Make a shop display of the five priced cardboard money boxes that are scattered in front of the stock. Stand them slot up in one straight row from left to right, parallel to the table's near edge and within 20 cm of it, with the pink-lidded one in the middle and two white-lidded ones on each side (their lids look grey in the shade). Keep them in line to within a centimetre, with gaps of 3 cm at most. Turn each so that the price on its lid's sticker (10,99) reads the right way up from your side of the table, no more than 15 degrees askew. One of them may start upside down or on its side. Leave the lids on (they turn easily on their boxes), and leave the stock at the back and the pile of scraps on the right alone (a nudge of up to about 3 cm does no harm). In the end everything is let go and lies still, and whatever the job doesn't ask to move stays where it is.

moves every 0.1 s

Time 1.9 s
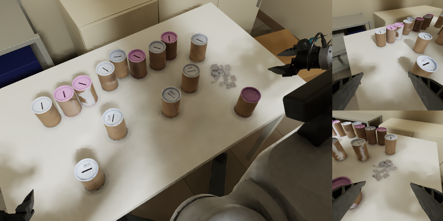C557 R596673415435560547558500581082e669590329 L404669297496558581600500505083e471608207

R496501496500498497500 L512491504500503501500
R493503491500497493500 L524483508500507501500
R490502489500496492500 L529478510500509501500
R494501492500497495500 L517486506500505501500
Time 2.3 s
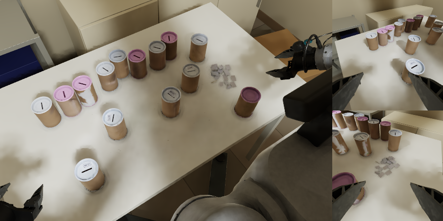C557 R593674412439566544554495584082e669589329 L412663300502559581600501496083e473608205

R494501493500497495500 L517486506500505502500
R493503491500497493500 L524483506500507501500
R490502489500496493500 L529477509501508501500
R493502492499497496500 L517486506500505501500
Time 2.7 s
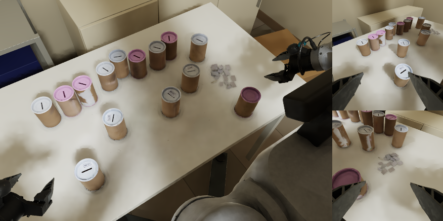C557 R591675409443571541550490586082e669589329 L421656303509559580599503487083e476608204

R491502491499496494500 L518487506500506502500
R489504487499494491500 L525483507500509502500
R488501489500495494500 L522484507501508502500
R489503488500495492500 L521487507502508502500
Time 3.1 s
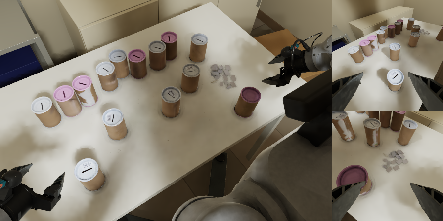C557 R588676405449578537544486589082e668589331 L430650306516558580597506476083e476608203

R487504484499493489500 L526486508502511502500
R483503483498491489500 L530486510503513502500
R484503485498491490500 L531488511503513502500
R485503486498491490500 L533491511503512502500e500505502
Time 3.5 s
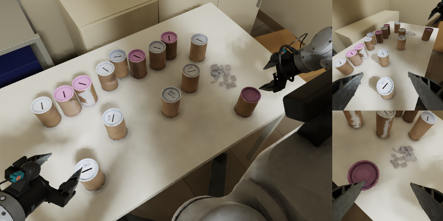C557 R584678399460586530531482593082e666590337 L442645309529556578591509460083e476608203

R487503487498491490500 L533492512504512502500e500506501
R488502488497490490500 L533496512505512502500
R489502489497490490500 L534498511506512502500
R490502491497491490500 L535499511506512501500
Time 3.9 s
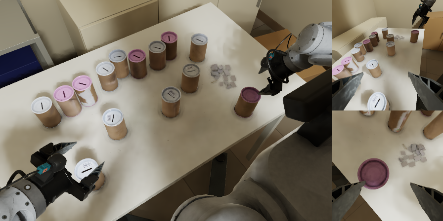C557 R580679394471593522516482597082e663592344 L456644314540551576583515446083e476610203

R491502492496491490500 L534500511506512501500
R491501494496490491500 L534500511506512501500
R492501495496490491500 L534499511506511501500
R493502495496491491500 L534499511507511501500
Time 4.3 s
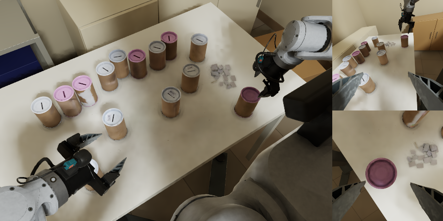C557 R578680391483598513500487599082e658595353 L469643318552545573572522435083e475610205

R493502495496491491500 L535500511508511501500
R493501495495490492500 L535500511508511501500
R492500496495490492500 L535500511508511501500
R493500497495491492500 L534500511509510500500
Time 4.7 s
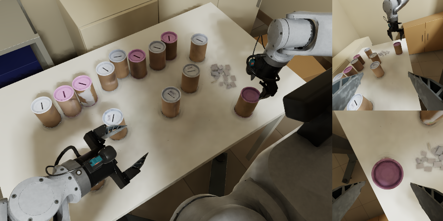C557 R577680389495600503485496599082e652598361 L483643323562537569562532428083e472609207

R493500497495491492500 L535500510509510500500
R495500500498494495500 L535500510509509500500
R496500501 L535500510509509500500
L532500508509509500500
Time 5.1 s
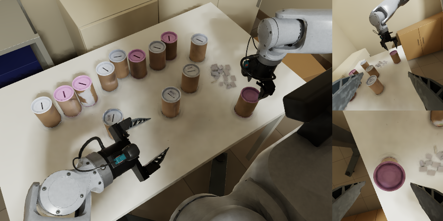C557 R576681388500600500478500598082e648599365 L496643327570528566552543426083e467607210

L528500507510509500500
L516500504506506500500
L513501503505505500500
L514500505509505500500
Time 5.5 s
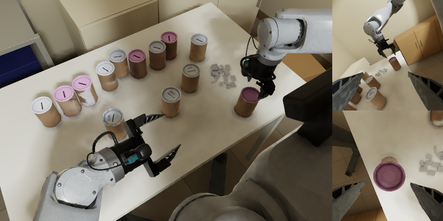C557 R576681388500600500478500598082e648599365 L504642329576520562546552428083e462604215

L511501503506504499500
L509502502506505499500
L510501503509506500500
L508502501505504500500
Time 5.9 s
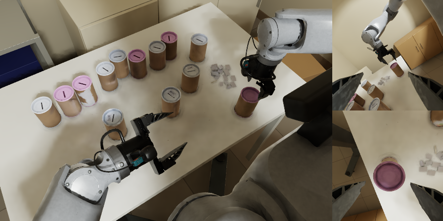C557 R576681388500600500478500598082e648599365 L508642331580512559542559431083e456599222

L506502500505503500500
L506500501507503500500
L506502501506504499500
L504503500503503499500
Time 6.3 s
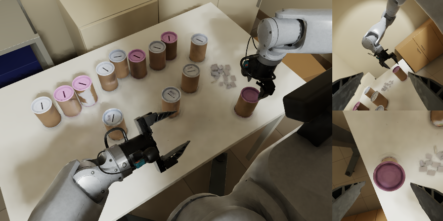C557 R576681388500600500478500598082e648599365 L510642331582506557540566436083e453595229

L504504499503502500500
L505501501506502499500
L506501501506503499500
L505502500504503500500
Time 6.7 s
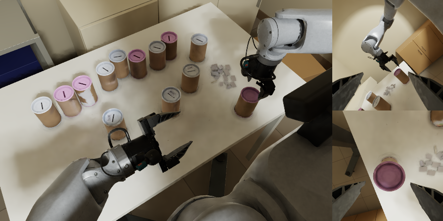C557 R576681388500600500478500598082e648599365 L512642332584501554538570440083e450593234

L502501500
hold
hold
hold
R499507501
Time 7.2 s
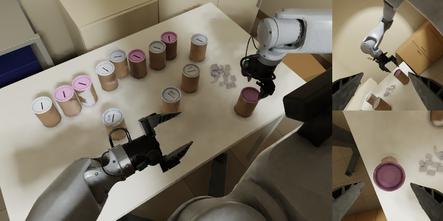C557 R575681389500600500478500598082e648599365 L512642332584501554538571440083e450593236

R498515503
R500519501
R501520499
R501518498
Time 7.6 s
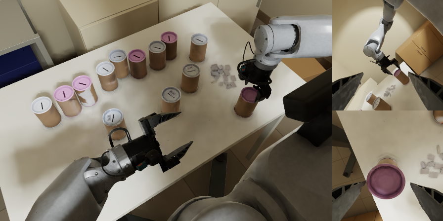C557 R575688390500600501478499598082e646601366 L512642332584501554538571440083e450593236

R500515498
R500513498
R500508498
R501506498
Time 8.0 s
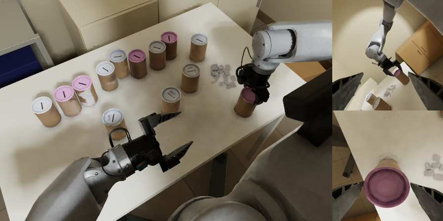C557 R575692389500600500478500598082e645602367 L512642332584501554538571440083e450593236

R500506500
R500507500
R500507499
R501507499
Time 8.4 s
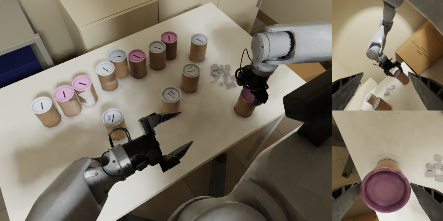C557 R575694389500600501478500598082e645603367 L512642332584501554538571440083e450593236

R501506499
R500505499
R500503499
hold
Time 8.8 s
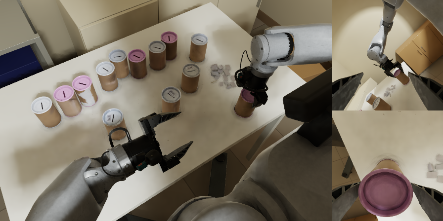C557 R575695389500600500478500598082e645603368 L512642332584501554538571440083e450593236

hold
hold
R500501499500501500476
R500500499500501500476
R500500500500500500487
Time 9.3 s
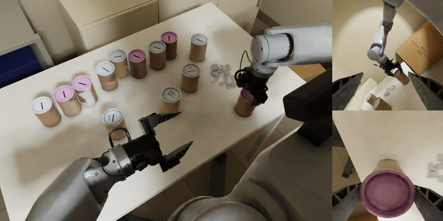C557 R575696389500600500479500598070e645603367 L512642332584501554538571440083e450593236

R500499500500500500489
R500499500500500500489
R500500500500500501489
R500477500
R500454500
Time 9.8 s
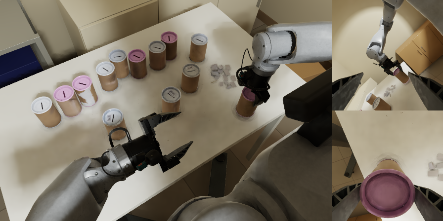C557 R576690388501600499478502598070e646602366 L512642332584501554538571440083e450593236

R487454492497500508490
R476466482493500515490
R476473477491500516490
R477473476491501516490
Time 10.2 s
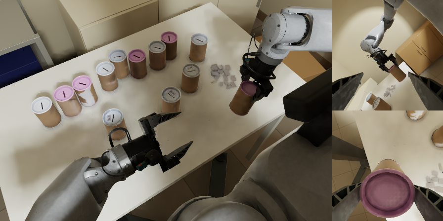C557 R566676380481597487478508597070e651598362 L512642332584501554538571440083e450593236

R477474475491501516490
R477474475491500516490
R477474475490500516490
R477475475490500515490
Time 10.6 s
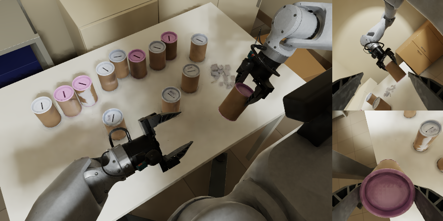C557 R556664368458587473475518595070e654597358 L512642332584501554538571440083e450593236

R478475475491500515490
R477474474491500516490
R477475474490500516490
R477475474490500516490
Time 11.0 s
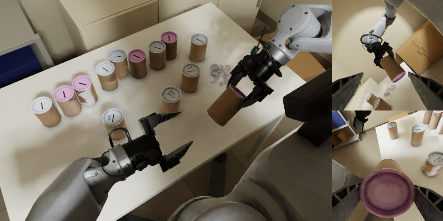C557 R545653357439569461469524592070e656596356 L512642332584501554538571440083e450593236

R480479477490500515490
R484483480490500515490
R489489487489501515490
R494494491489501515490
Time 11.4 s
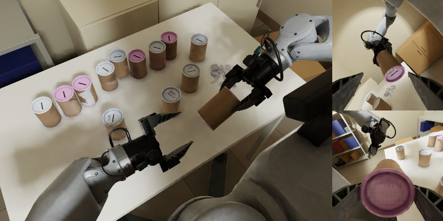C557 R538645350425547452462529588070e657596355 L512642332584501554538571440083e450593236

R497497495489501515490
R497498495489500515490
R497499496490500513490
R497500496491500511490
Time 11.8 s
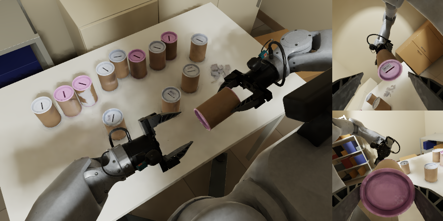C557 R537643348418522448456533583070e656598357 L512642332584501554538571440083e450593236

R497500496493500510490
R497500496493500510490
R497499496492500511490
R497500496492500509490
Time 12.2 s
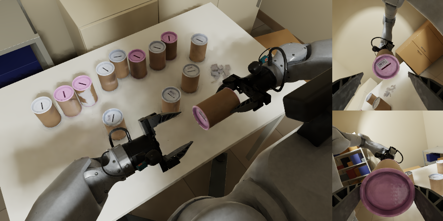C557 R536642347416503446450533580070e653601359 L512642332584501554538571440083e450593236

R498502497495500504490
R499502499
hold
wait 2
L506501504
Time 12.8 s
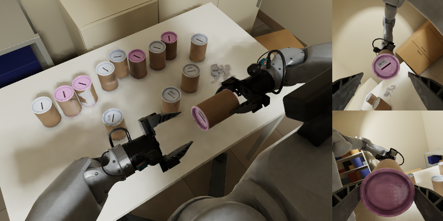C557 R535643346416500446450535579070e652602361 L512642332584500554538571440083e449593236

L512501509
L516501510
L517501509
L517501508
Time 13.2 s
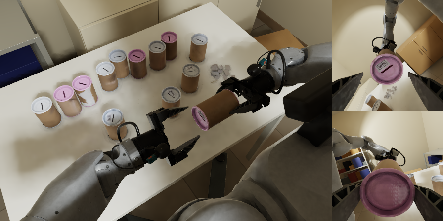C557 R535643346416500446450535579070e652602361 L518643336584501554538571440083e448591243

L517500508e495492524
L511500505e497491519
L510502503
L509501505
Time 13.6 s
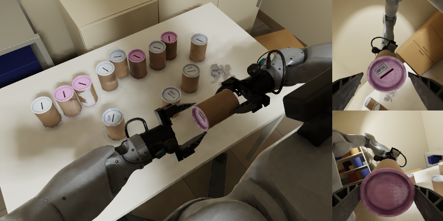C557 R535643346416500446450535579070e652602361 L522643339584501554538571440083e446589250

L511500504
L507500503e499494513
L505500502e499493514
L506501502
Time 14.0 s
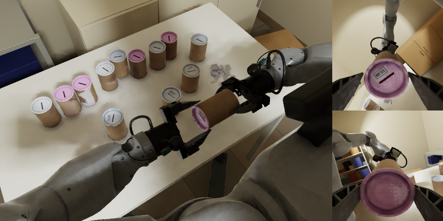C557 R535643346416500446450535579070e652602361 L525643340584500554538571440083e446588254

L506501503
L506500503
L506500503
L505500503e500495512
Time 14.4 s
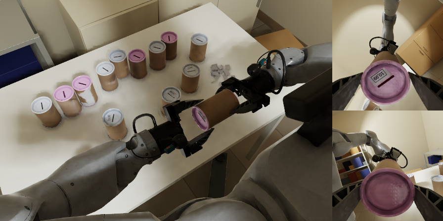C557 R535643346416500446450535579070e652602361 L527643342584500554538571440083e446587257

L503500501e500494510
L502501499
hold
hold
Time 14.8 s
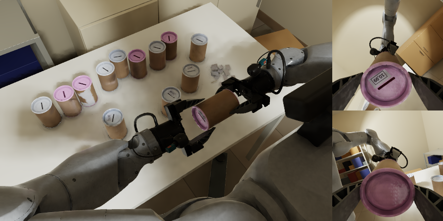C557 R535643346416500446450535579070e652602361 L528643342585500553538571440083e446586259

hold
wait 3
L500500500500500500475
L500500500500500500475
L500500500500500500487
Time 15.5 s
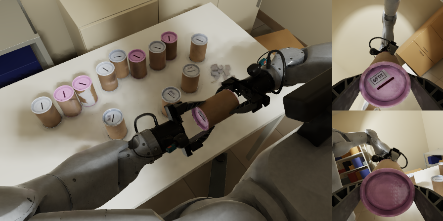C557 R535643346416500446450535579070e652602361 L528643342584501553538571440071e446586259

L500500500500500500487
L500500500500500500487
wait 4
R500500500500500500514
R500500500500500500513
R500500500500500500510
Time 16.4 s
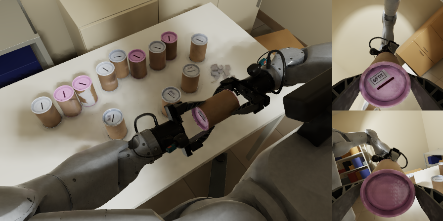C557 R535643346416500446450535579081e652602360 L528643342584501554538571440071e446586259

hold
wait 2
R512500508
R524500515
R529501522
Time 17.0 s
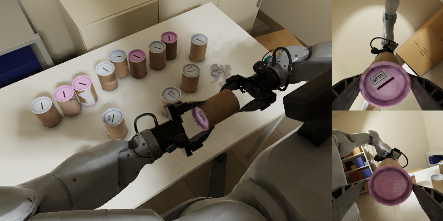C557 R541642349416499445448535578081e654601359 L528643342584501554538571440071e446585259

R529501522
R518504527505502496500 L495509503502500508490
R506507530509501492500 L490517506503500516490e502488504
R498507530511500491500 L486519507503501518490e502486505
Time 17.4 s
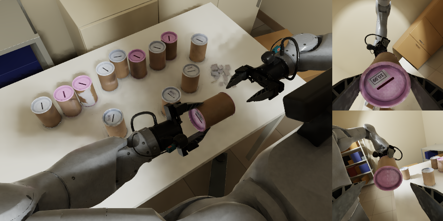C557 R548645359417510446452533581081e655599357 L525647343584511554527577442071e446583260

R493509529511500491500 L486519507503503519490
R490510528510500491500 L486519507504503519490
R489511526510500492500 L487519507504503519490
R488512525511499492500 L487519507503504519490
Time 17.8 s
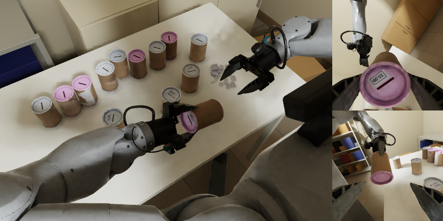C557 R545651370420530448455528585081e652600361 L520656346580532551502584445071e447579262

R487512525510499491500 L486519507502505519490
R486511525510499491500 L486519508502505518490
R486512525510499492500 L487518508503506518490
R486512525510499492500 L487518508503507518490
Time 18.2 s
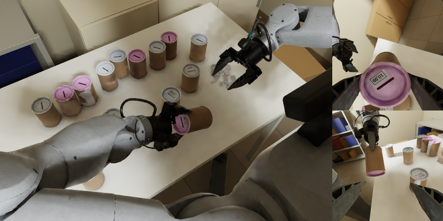C557 R540658380426548453457522588081e646601366 L515664348573551546475582449071e449574267

R487512524510499491500 L487518508502507518490
R486511524510498491500 L486518508501507518490
R486511525509498491500 L487518508501508518490
R486511524509498491500 L487518509501509517490e505496518
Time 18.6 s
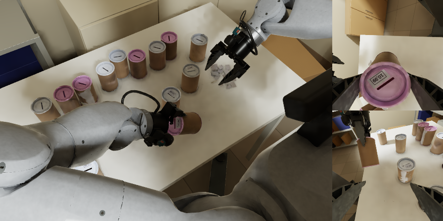C557 R536664390435564459458516590081e638602373 L509672351562568539449573454071e451571275

R487512523509498491500 L487518508501510517490e506497519
R487512523509497491500 L487519508500510516490
R487512523509497491500 L488519508500510516490
R486512523509497491500 L488518508499510516490
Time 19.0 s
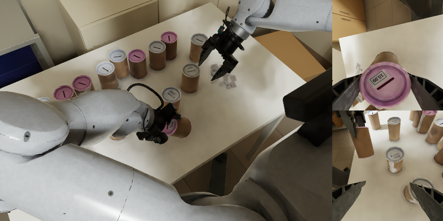C557 R532670400447578466457510590081e627602378 L503680354549581531428558463071e455569284

R486513523509497490500 L489518507498511516490
R487512521509498490500 L490516506498512516490
R487510519508497490500 L491514505498512515490
R489509517508497490500 L492512505497512515490
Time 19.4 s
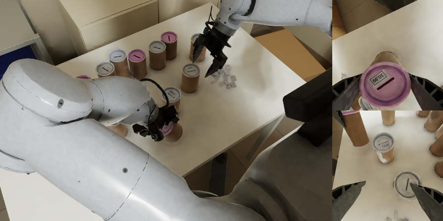C557 R528676408461589475455506589081e616601382 L499687356533592521411538475071e461567294

R490507516509497490500 L493511505496512515490
R492506513508497490500 L495509504496513514490
R492504511508497490500 L496508503496513513490
R493503509508497490500 L496507503495513513490
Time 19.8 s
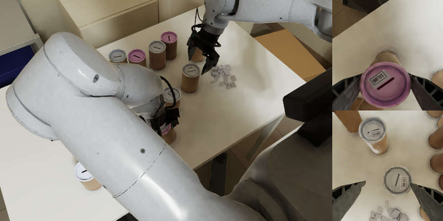C557 R526679414476596485452502588081e605599384 L496690357517598511402518490071e468565303

R494503507508497490500 L496506503494513513490
R496501504505498494500 L499504503497508508490
R496500503504498495500 L500504502497507507490
R498501506505498493500 L499506501496509508490
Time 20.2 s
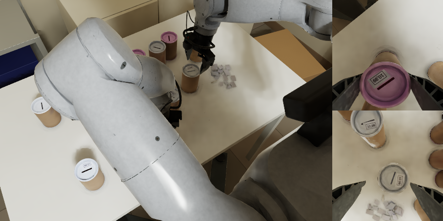C557 R525680416487599492450501586081e599597384 L495692357505600503400505502071e474565310

R497501505505498493500 L501506502496509507490e511506512
R497501504505498494500 L501505501498504504490
R497501504504498494500 L501505501
R497501504504498493500 L501506501
